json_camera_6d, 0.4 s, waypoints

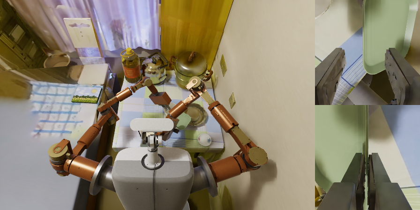R 126 157 1240, 41 -2 91, -44 87 22, 1. L 77 30 1263, 55 70 44, 61 1 -79, 29. Camera 1265, -2 -54 -84
{"right": {"position": [0.126, 0.157, 1.240], "rotation": [0.800, 0.488, -0.349, -0.438, 0.872, 0.217], "gripper": 0.001}, "left": {"position": [0.077, 0.030, 1.263], "rotation": [0.562, -0.710, 0.425, 0.614, 0.013, -0.789], "gripper": 0.029}}

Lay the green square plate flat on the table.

{"right": {"position": [0.123, 0.152, 1.238], "rotation": [0.826, 0.457, -0.329, -0.410, 0.889, 0.204], "gripper": 0.000}, "left": {"position": [0.079, 0.034, 1.267], "rotation": [0.562, -0.708, 0.427, 0.618, 0.016, -0.786], "gripper": 0.029}}
